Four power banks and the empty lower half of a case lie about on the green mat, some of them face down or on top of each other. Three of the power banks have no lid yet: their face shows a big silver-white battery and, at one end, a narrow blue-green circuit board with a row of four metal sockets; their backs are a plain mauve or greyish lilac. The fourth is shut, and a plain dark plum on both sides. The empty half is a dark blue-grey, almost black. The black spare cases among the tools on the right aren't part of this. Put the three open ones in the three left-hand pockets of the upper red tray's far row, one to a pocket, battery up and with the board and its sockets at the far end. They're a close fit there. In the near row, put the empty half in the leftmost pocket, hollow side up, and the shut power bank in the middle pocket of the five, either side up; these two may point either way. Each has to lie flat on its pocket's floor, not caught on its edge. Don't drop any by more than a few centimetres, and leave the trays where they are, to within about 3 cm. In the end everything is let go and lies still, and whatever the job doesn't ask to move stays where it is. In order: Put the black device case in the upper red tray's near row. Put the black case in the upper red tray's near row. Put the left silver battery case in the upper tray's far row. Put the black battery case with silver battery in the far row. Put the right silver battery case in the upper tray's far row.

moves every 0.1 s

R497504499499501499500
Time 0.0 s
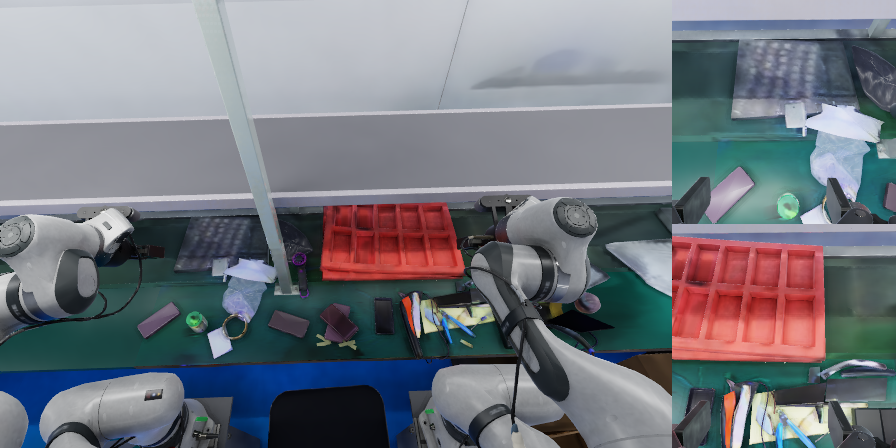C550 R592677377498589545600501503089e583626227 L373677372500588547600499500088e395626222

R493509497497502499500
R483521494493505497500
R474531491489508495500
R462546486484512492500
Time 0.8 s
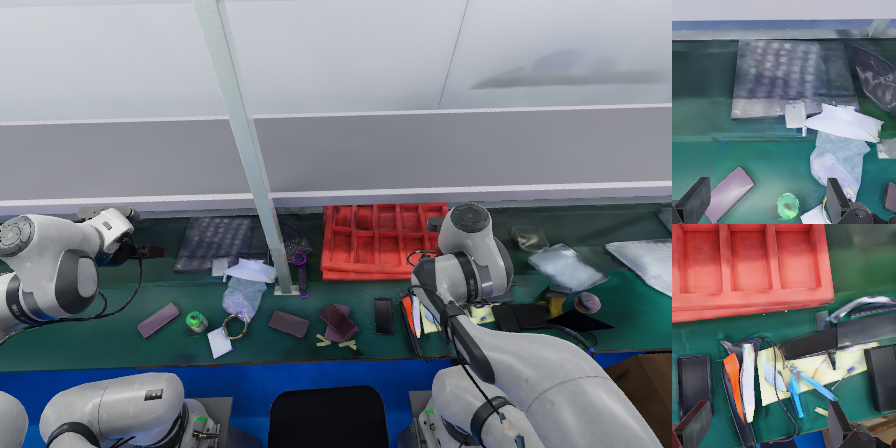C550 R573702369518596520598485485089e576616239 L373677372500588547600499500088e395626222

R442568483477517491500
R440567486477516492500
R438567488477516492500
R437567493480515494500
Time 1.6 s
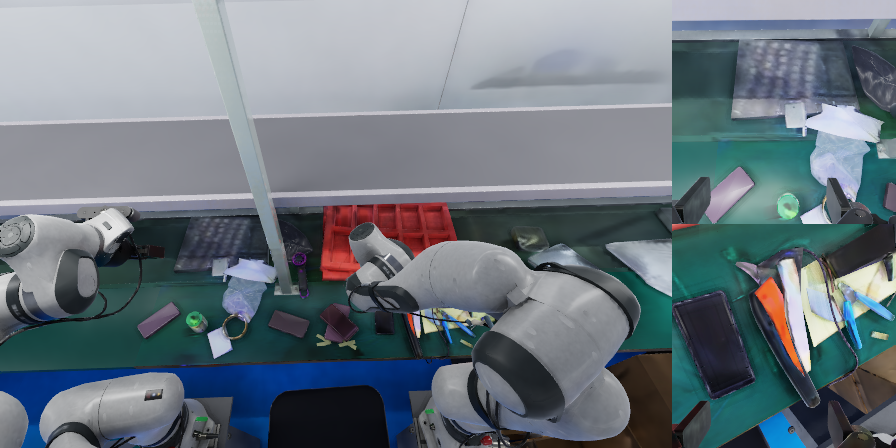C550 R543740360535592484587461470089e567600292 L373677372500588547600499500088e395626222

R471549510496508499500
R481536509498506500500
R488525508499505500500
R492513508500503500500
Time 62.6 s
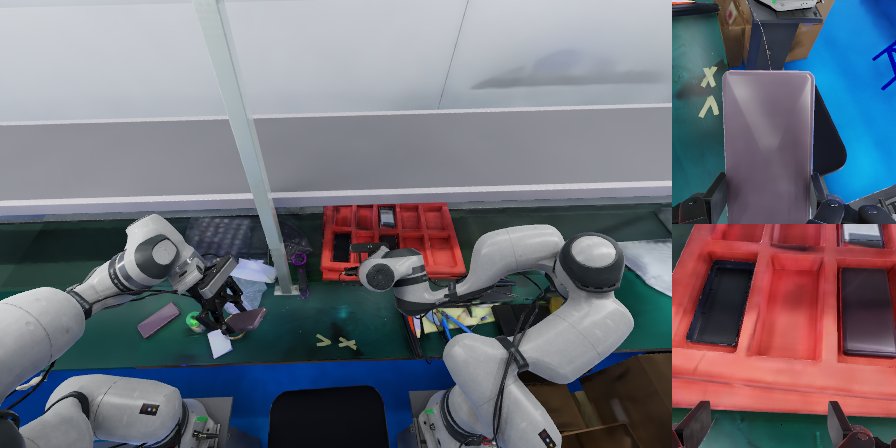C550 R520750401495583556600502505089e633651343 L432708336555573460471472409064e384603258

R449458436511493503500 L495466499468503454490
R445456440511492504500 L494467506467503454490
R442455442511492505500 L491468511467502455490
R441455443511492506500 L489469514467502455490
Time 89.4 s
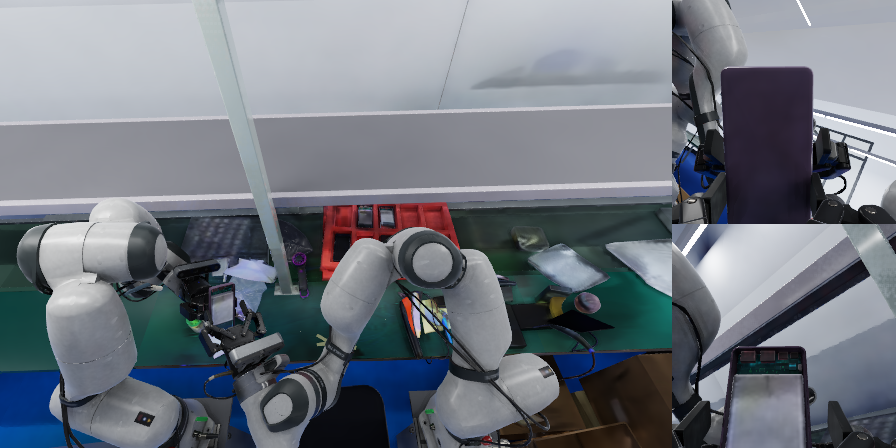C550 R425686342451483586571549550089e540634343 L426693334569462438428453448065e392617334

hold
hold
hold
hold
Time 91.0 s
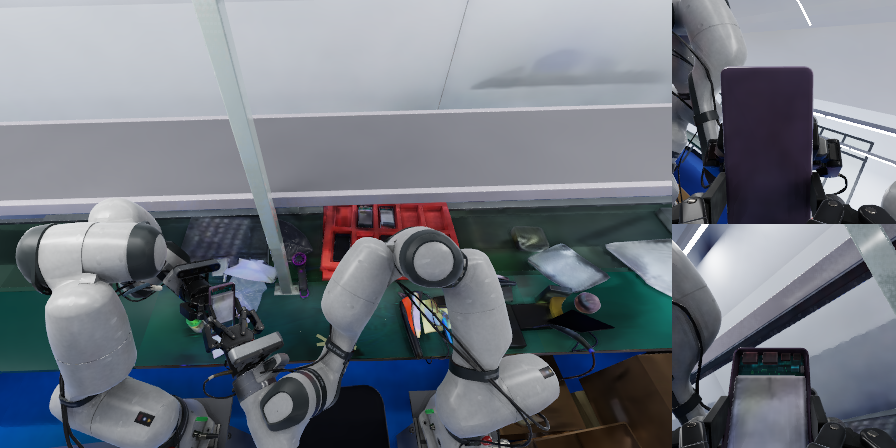C550 R425685342451483585572548551065e540634343 L426693334569462438428453448065e392617334

L500501500500501500524
L500501500500501500524
L500501500500501500524
L500501500500501500518
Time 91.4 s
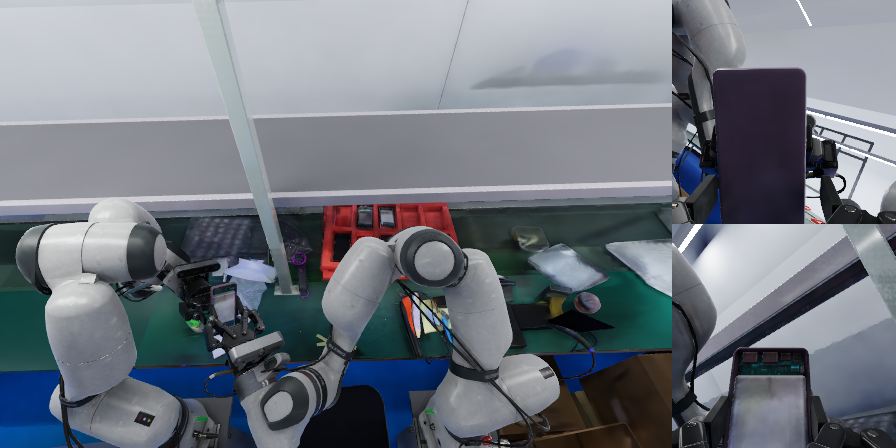C550 R426686343451485586573547550065e541634343 L426693334569462438428453448085e392617334

R498498498 L500501500500501500508
R498497498
R498497498
R498498498
R498498498
R498499499
R498499499
R498499499
R503496495 L495503505
R507494491 L491505509
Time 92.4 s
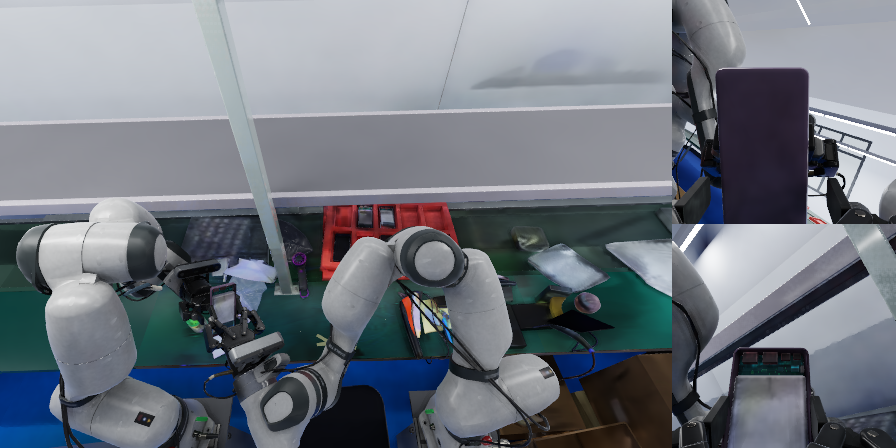C550 R425685342451485586572548550065e541633343 L426693334568463437428453449089e392617335

R523493485499501500490 L478511517
R540493481498502498490 L465517524
R560510496492508494490 L449517517
R573527514487512490490e535521535 L438516506499497497500
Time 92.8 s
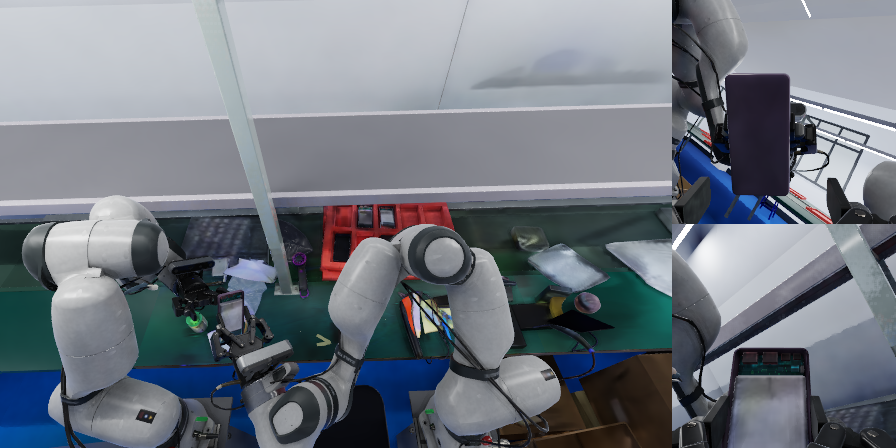C550 R434686337452491587575547546065e544633345 L417697337568465436428452450089e389620338

R579541529483516487490e541536546 L440512498499497496500e467518519
R581551537479518485490 L447508494498496496500e466514513
R581556539476519483490 L462504495499497496500
R581555536475519483490 L474502496500498496500
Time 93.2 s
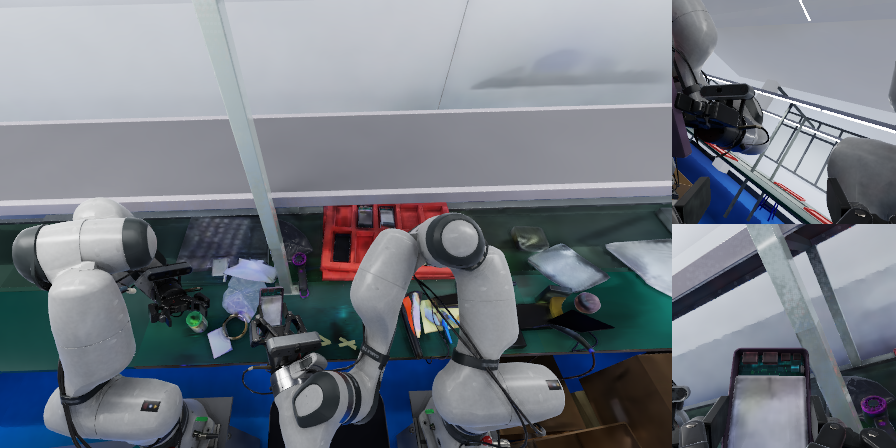C550 R456701347467513593588541525065e556639355 L402699335570464438429451449089e381623341

R580553534475519483490e556559543 L487501499500499496500
R579551532476518482490e560558536 L494500500500500496500e488503502
R578550532476517482490 L498500501500500496500e488503501
R577550532476516482490 L498500501500499496500
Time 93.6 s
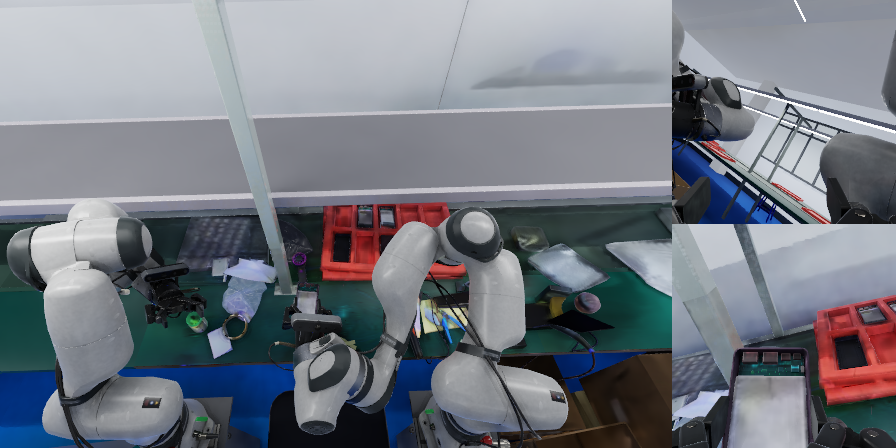C550 R478717359489537592597525501065e572650364 L400699335568463437428452450089e379624341

R574548537477514483490 L497501501
R570547541477513484490 L496501501
R563547549478510485490 L497502501
R558547555478508486490 L498502501
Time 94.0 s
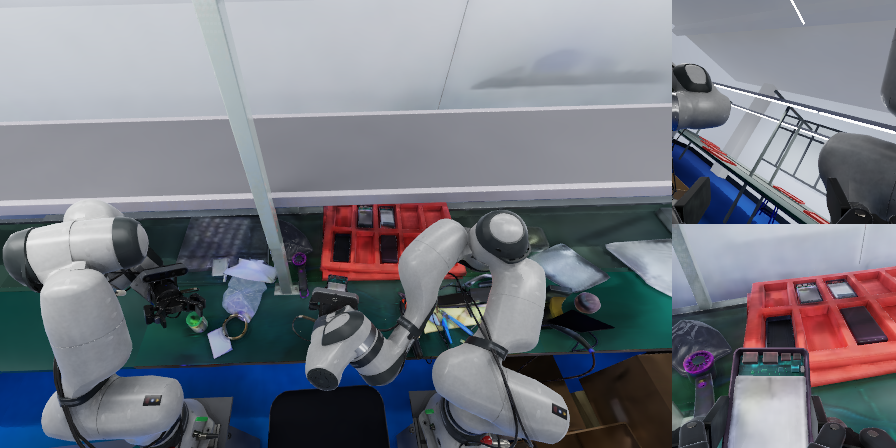C550 R499730374510555583599506485065e594658365 L400699335569462438428453449089e377624341

R550545563480505488490 Le491500498
R543542569481504489490e557513483 Le491499497
R534538577484501491490e544512485
R527536582486500493490
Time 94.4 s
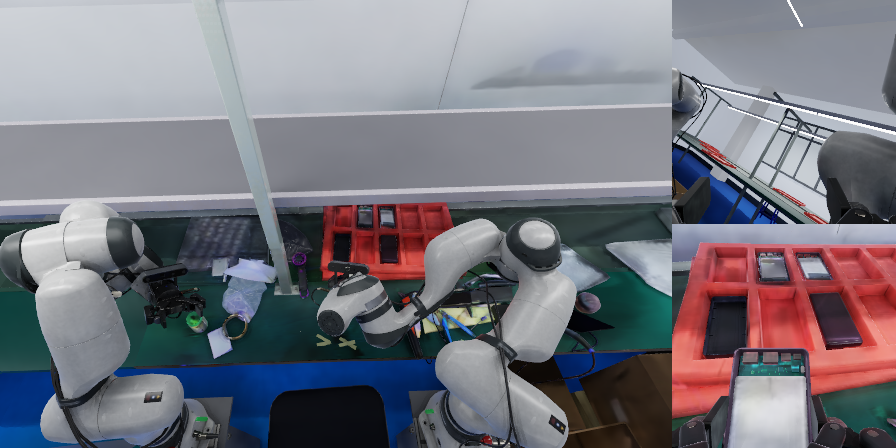C550 R514743395522567571597490479065e612661361 L399700335568461438427454449089e374624341

R515529589489498496490
R506525593490496498490
R494519596492494501490
R485516597494494503490 Le494496495
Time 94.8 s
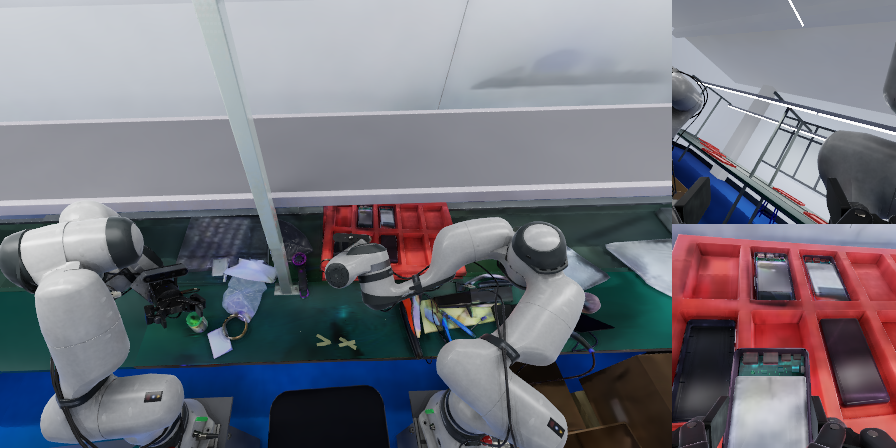C550 R518749422522572566598486483065e616664359 L400700335568461438428454449089e374624341

R480515598494494506490 Le493496495
R476517599494494507490
R474520599494494508490e466531520 L500497499
R473523600493495509490e457531522 L500497499
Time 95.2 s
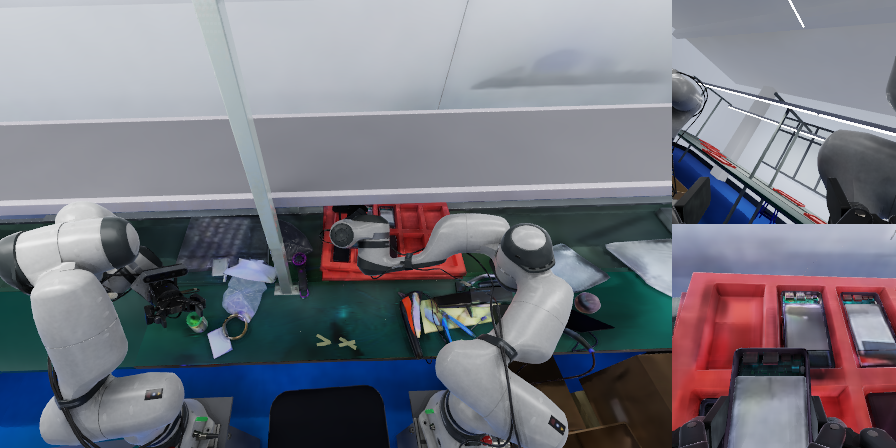C550 R513749452512576564599493489065e612670363 L399700335569461439428453449089e372624341

R475524594493496508490 L501498499
R477523587493498507490 L502498498
R480524571493499505490e445523518 L502499498
R483528557494499503490e447519515 L501499498
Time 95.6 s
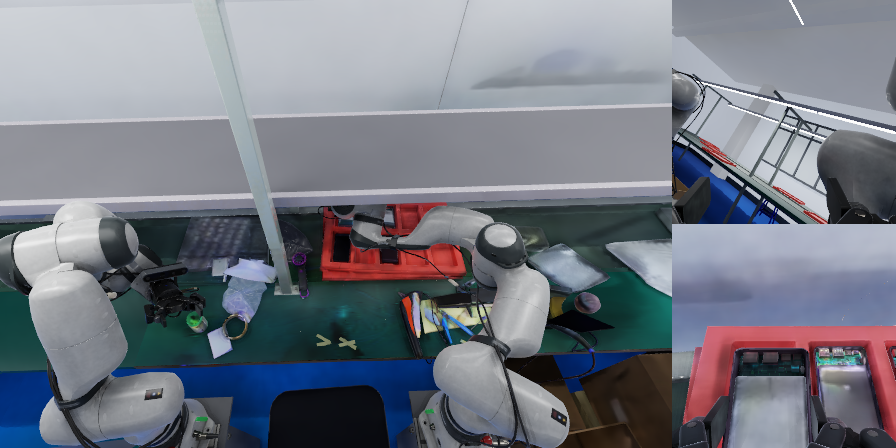C550 R507751477505579562600500492065e600676367 L399700335568462438428454449089e372624340

R489531536495499501490 L501500498e495498496
R494532521496500500490 L501500498e494498496
R497530508496500500490
R500528501496500500490e488506502
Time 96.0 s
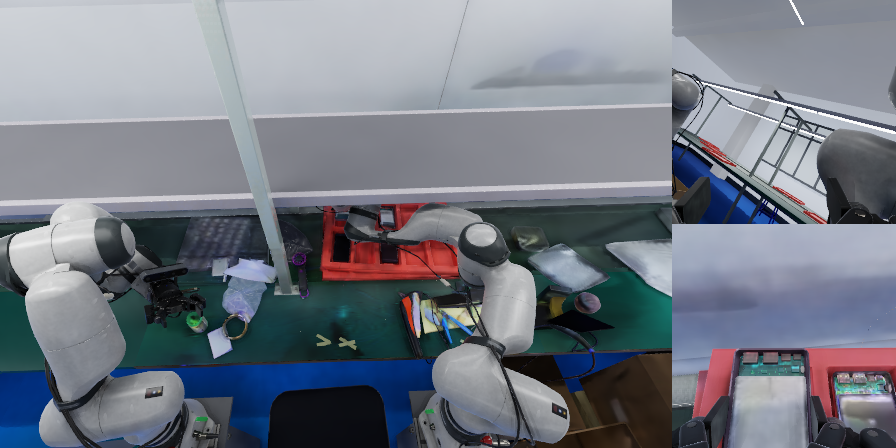C550 R504753485504579561600501492065e592678369 L400700335568462438428454449089e371624340

R501526498496499500490e492504501
R502523497496499499490
R503519497497500498490
R503517497497500498490
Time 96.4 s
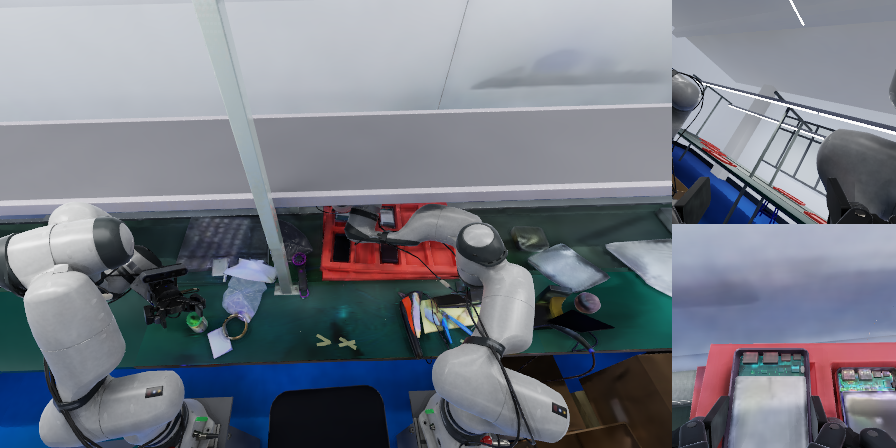C550 R504756485503580560600502493065e591678369 L400699335568462438428454449089e371623339

R502514498
R502509499
R501504499
R501501500
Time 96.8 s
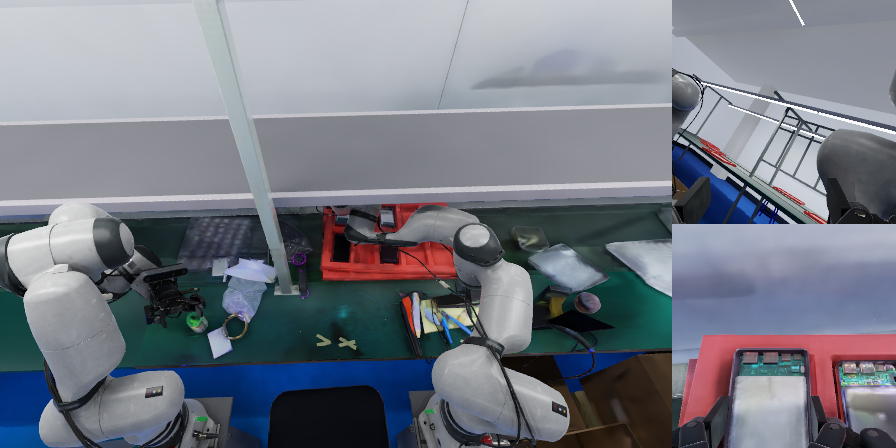C550 R505759484504581559600500493065e590679369 L400699335568462438428454449089e371623339

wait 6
R500503498
R500505498
R500507499
R500508499e496495500
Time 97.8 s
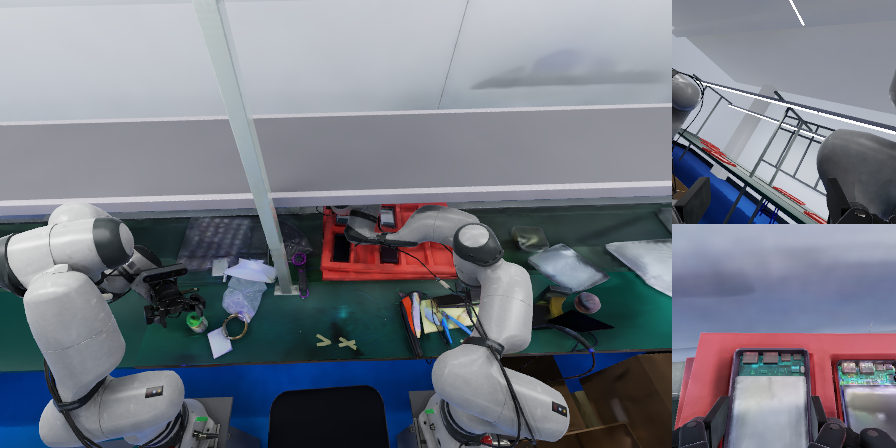C550 R505760484504581558600500493065e590679369 L400699335569462438428454449089e371623339

R499506499e496494500
R500503500
hold
hold
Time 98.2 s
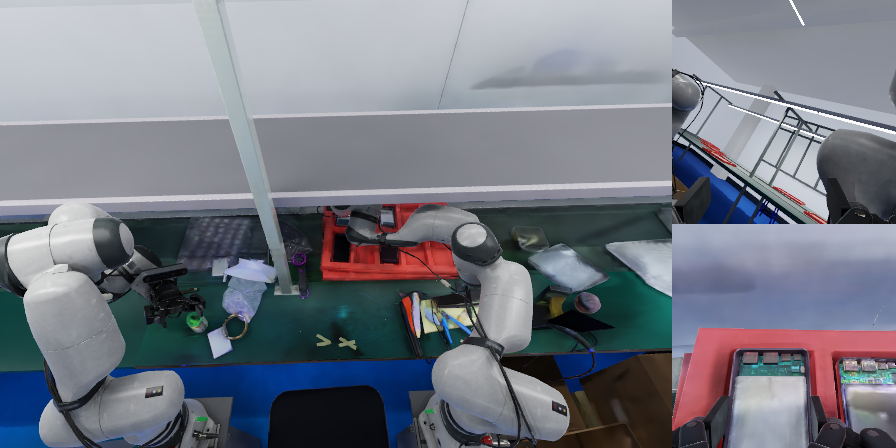C550 R505761484504581558600499494065e589678369 L400699335569462438428454449089e371623339

hold
hold
hold
hold
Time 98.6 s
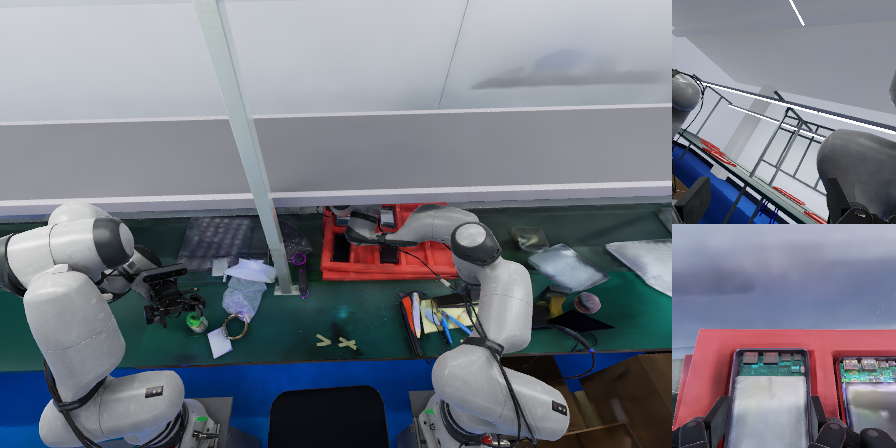C550 R505761484504581558600500493065e589677369 L400699335569462438428454449089e371623339

hold
hold
hold
R500500500500499500524
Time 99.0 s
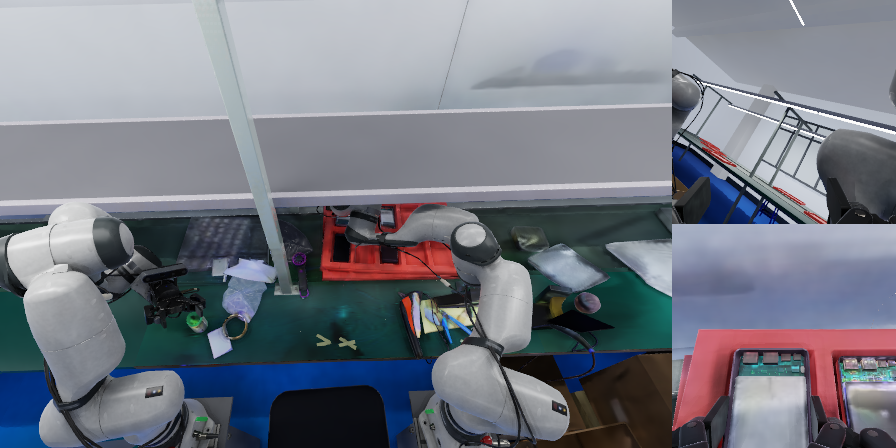C550 R505761484504581559600500493065e589677369 L400699335569462438428454449089e371623339

R500500500500499500524
R500500500500500500524
R501501500500500499517
R501502499500500499509
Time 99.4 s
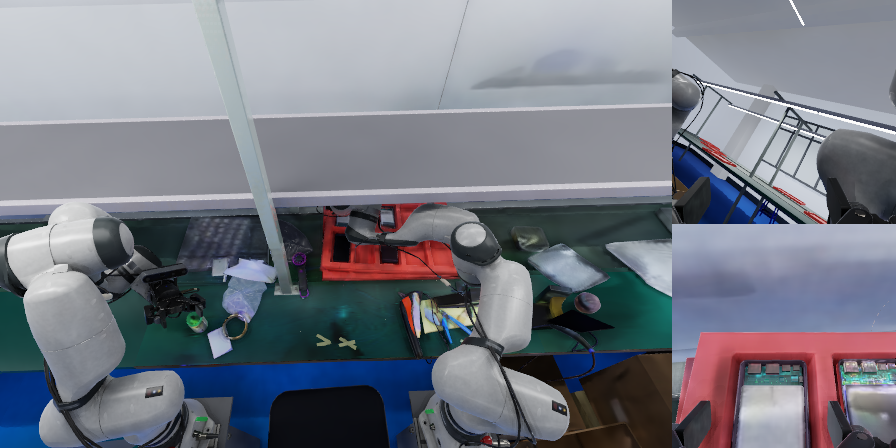C550 R505761484504581559600500493089e589677369 L400699335569462438428454449089e371623339

R500503499
R500503499
R500502499
R501502499
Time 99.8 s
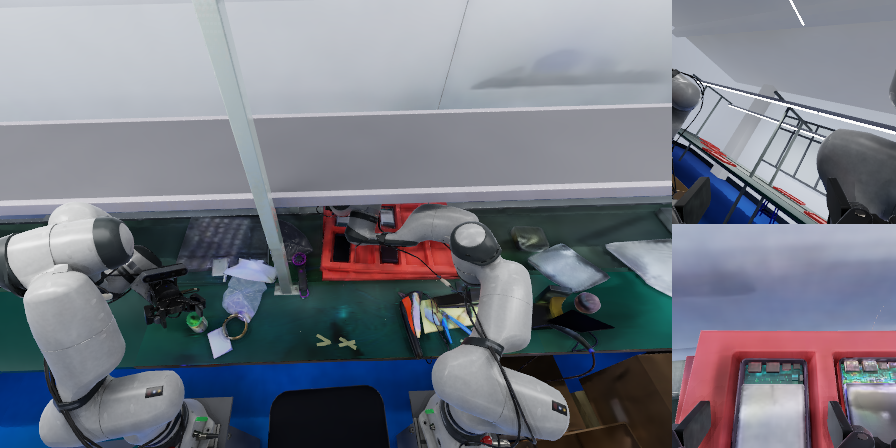C550 R505761484504581559600500493089e589677369 L400699335569462438428454449089e371623339

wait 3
R502497494500498501500
R503494488500496502500
R507488470502492506500
R510481454503487510500
R515478430503486512500
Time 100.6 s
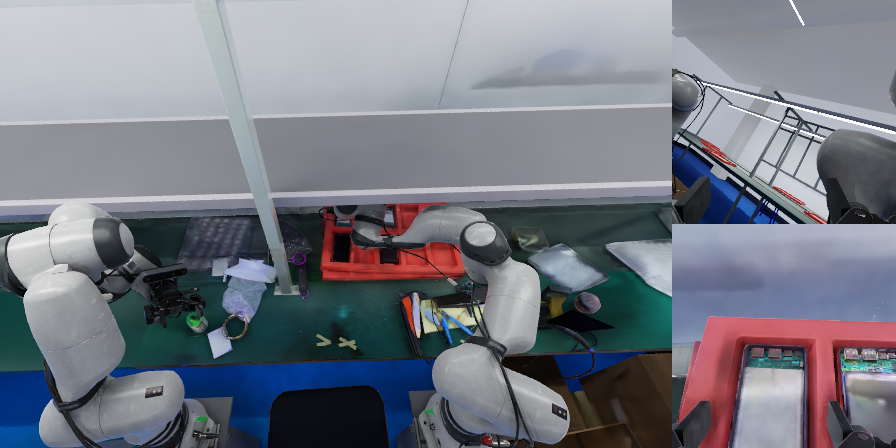C550 R506760479497580560600504500089e597674368 L400699335569462438428454449089e371623339

R519477411503487511500
R518478396502492507500e573452461
R514479388501496503500
R510478387501500498500
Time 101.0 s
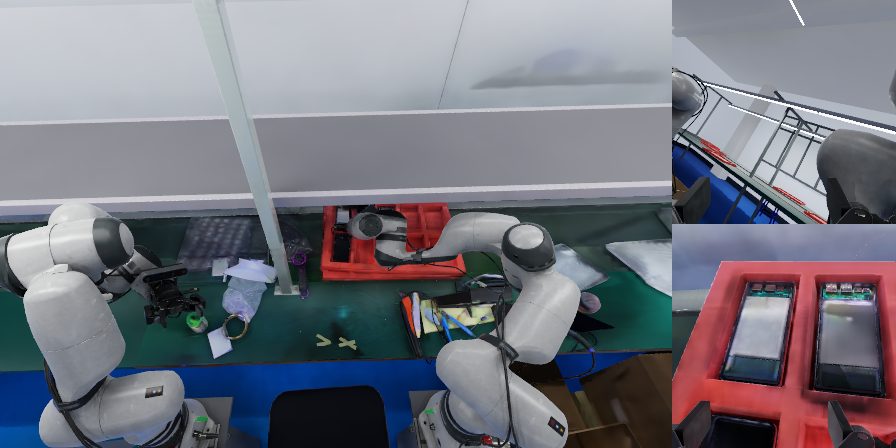C550 R511758453486580559599512507089e617666360 L400699335569462438428454449089e371623339

R510476389502503495500
R512475393502506492500
R513474396502507491500
R511472404502508492500
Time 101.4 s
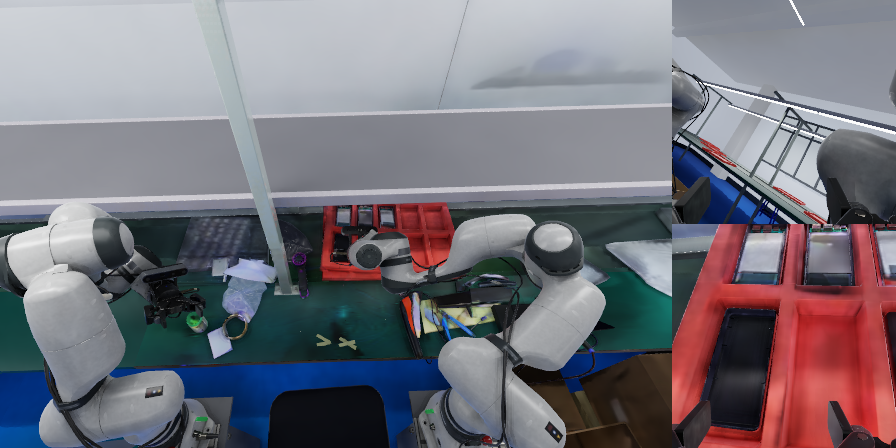C550 R513756422493582557600507502089e622654353 L400699335569462438428454449089e371623339

R509471411502509493500
R506471427502507494500
R503470441503506495500e493466485
R502474460503504496500e495474488
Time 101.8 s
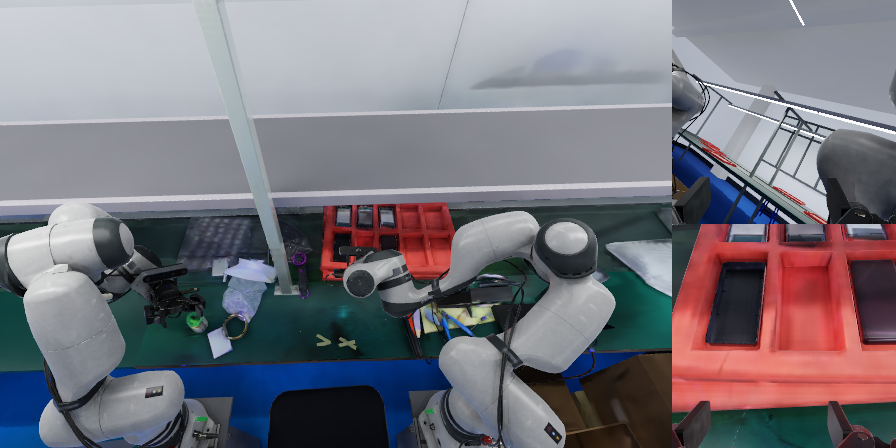C550 R514752400502582557600501495089e621645350 L400699335569462438428454449089e371623339

R501477473503502498500
R501481485
R501484493
R501485497
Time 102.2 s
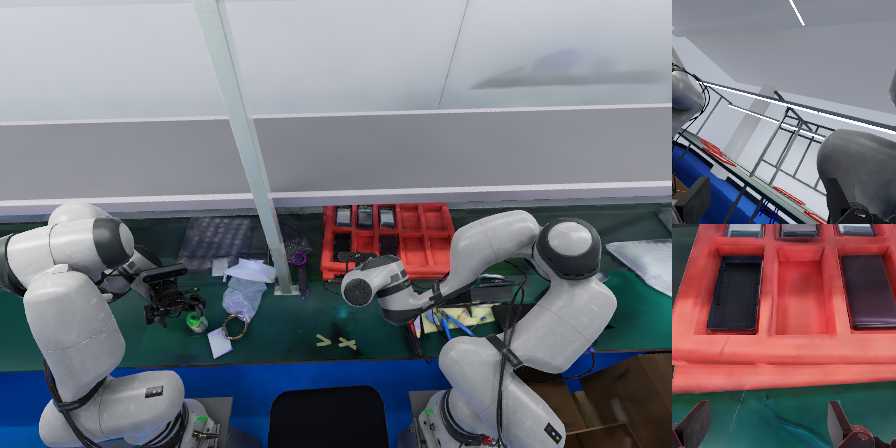C550 R515750395504582558600500494089e620643349 L400699335569462438428454449089e371623339

R500485498
R499485498
R498485497
R499487498
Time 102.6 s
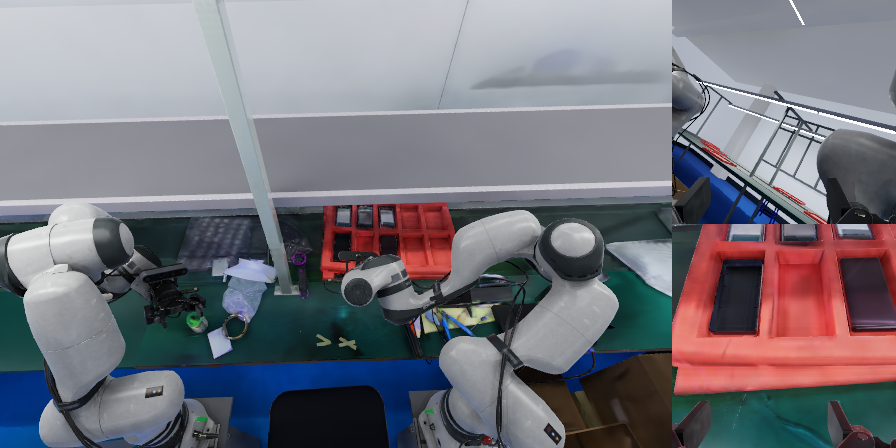C550 R514748395504581558600500493089e620642348 L400699335569462438428454449089e371623339

R500491498
R501496500
hold
hold
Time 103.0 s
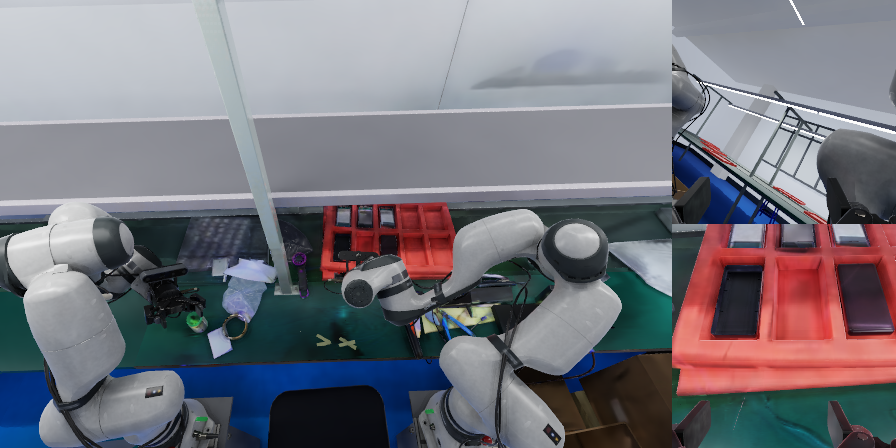C550 R515746395504580559600500493089e620641347 L400699335569462438428454449089e371623339

hold
hold
hold
hold
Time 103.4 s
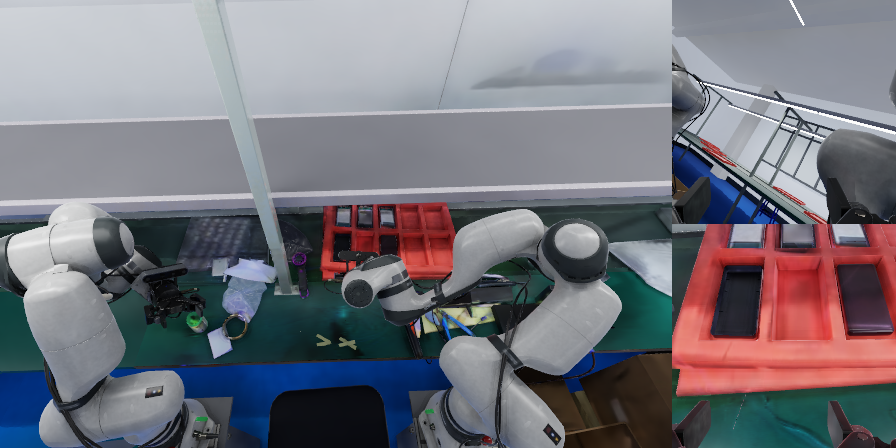C550 R515746395504580559600500493089e620640347 L400700335569462438428454449089e371623339

hold
hold
hold
hold
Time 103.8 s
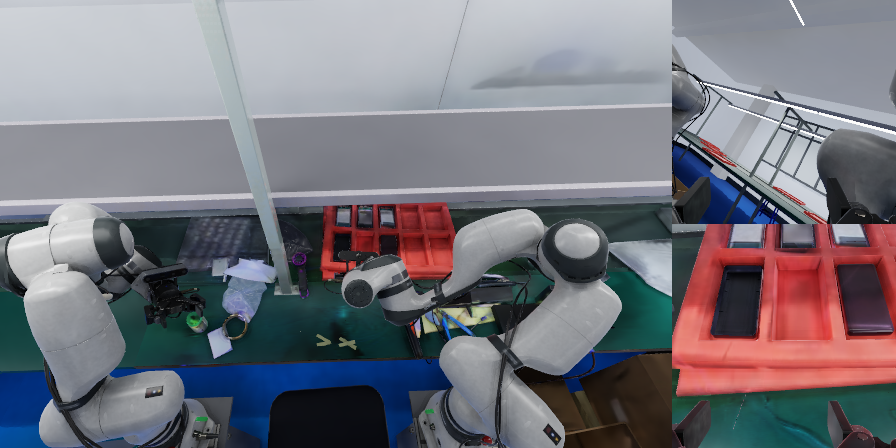C550 R515746395504580559600500493089e620640347 L400700335569462438428454449089e371623339

hold
hold
hold
hold
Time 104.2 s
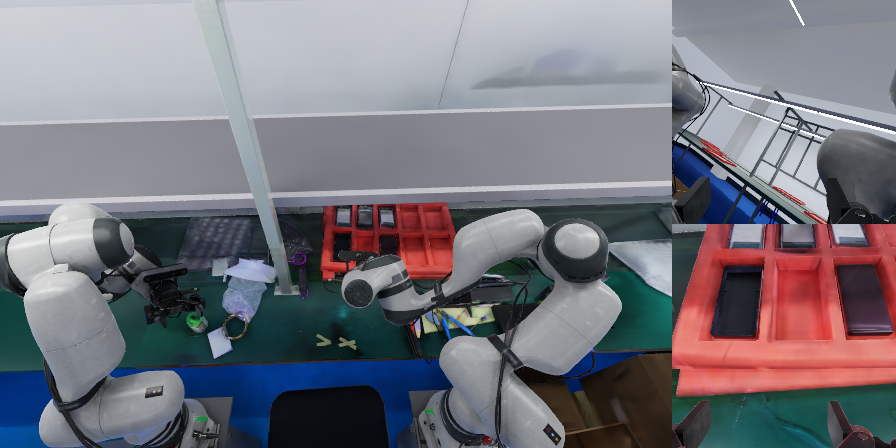C550 R515746395504580559600500493089e620640347 L400700335569462438428454449089e371623339

done
